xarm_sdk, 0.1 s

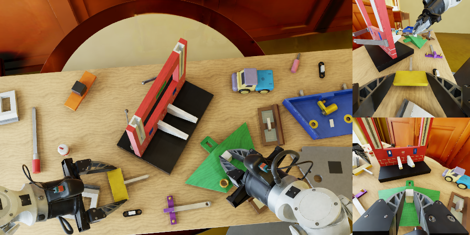R 293 -119 120, 63 49 -61, 62 -79 0, 16. L 270 125 89, 15 -85 -50, -98 -18 0, 68. Camera 110 14 1064, 29 -4 -96, -12 -99 0
right.set_servo_cartesian([293.1, -118.9, 119.6, 180.0, -52.5, 38.0])
right.set_gripper_position(171)
left.set_servo_cartesian([270.5, 125.3, 88.7, 179.6, -60.2, -79.3])
left.set_gripper_position(724)

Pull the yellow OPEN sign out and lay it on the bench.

right.set_servo_cartesian([292.8, -119.1, 114.2, 180.1, -52.4, 37.9])
right.set_gripper_position(0)
left.set_servo_cartesian([270.2, 125.4, 88.6, 179.8, -60.2, -79.5])
left.set_gripper_position(289)
